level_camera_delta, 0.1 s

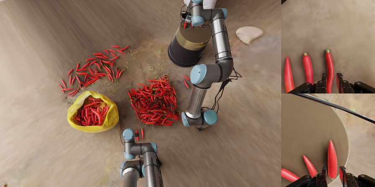R 392 945 952, 10 93 34, -92 -4 38, 29. L -80 1283 37, 0 100 1, -100 0 2, 24. Camera 1328, 0 95 31, 100 0 0

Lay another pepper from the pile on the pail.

R499481501500500500506 L501479501500499500526
